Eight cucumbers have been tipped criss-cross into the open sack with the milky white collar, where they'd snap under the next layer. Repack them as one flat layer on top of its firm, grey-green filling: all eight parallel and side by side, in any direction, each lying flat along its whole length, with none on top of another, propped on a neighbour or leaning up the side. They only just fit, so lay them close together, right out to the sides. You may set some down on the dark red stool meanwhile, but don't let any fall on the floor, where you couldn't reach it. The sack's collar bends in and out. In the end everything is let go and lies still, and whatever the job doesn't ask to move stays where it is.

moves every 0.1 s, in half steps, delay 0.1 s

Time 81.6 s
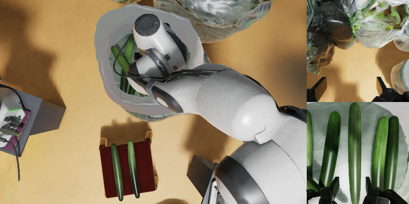C586 R515738294512599491599488499052e558596224 L387637338514589544594502466088e354587191

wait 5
R501510506
R501522511
R503548516
R506574522
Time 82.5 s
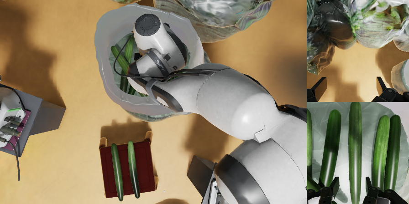C586 R515740294512599490599488499052e558598226 L387637338514589544594502466088e354587191

R506582522
R506582522
R506568517
R505554515
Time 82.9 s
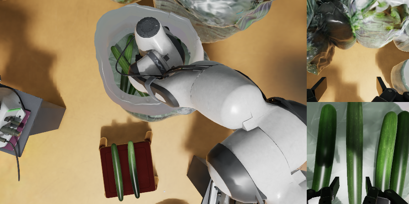C586 R516751294512599489599488498052e556604229 L387637338514589544594502466088e354587191

R504538514
R503530512
R502518514
R502510514
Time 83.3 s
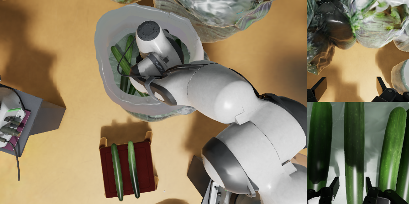C586 R517756294512599489599488498052e556607231 L387637338514589544594502466088e354587191

R502506514
R502502514
R502502514
R503504512
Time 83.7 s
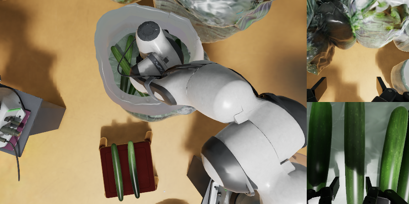C586 R516757295512599489599488498052e556608231 L387637338514589544594502466088e354587191

R502504510504498500460
R503504505502498499460
R503502501502498499460
R501500502502498499460
